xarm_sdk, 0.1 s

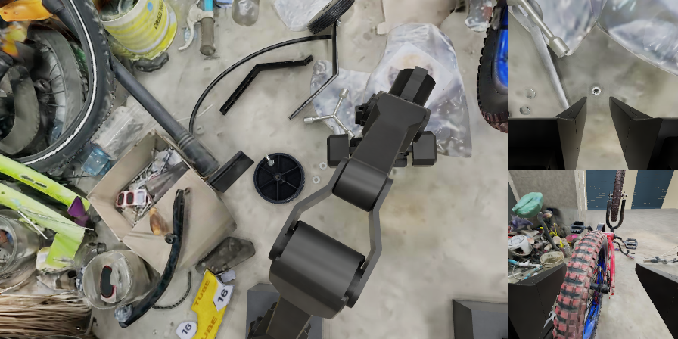R 360 -187 548, 98 2 -21, 1 -100 -2, 86. L 336 19 40, 0 0 -100, 1 -100 0, 27. Camera 179 96 743, 18 24 -95, 4 -97 -23
right.set_servo_cartesian([359.6, -187.2, 548.1, -175.3, -78.1, -3.8])
right.set_gripper_position(847)
left.set_servo_cartesian([335.8, 18.8, 40.2, -179.8, -0.1, 0.8])
left.set_gripper_position(262)

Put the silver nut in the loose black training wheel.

right.set_servo_cartesian([359.5, -187.1, 548.1, -175.3, -78.1, -3.8])
left.set_servo_cartesian([337.1, 19.5, 28.5, -180.1, -0.2, 0.9])
left.set_gripper_position(263)
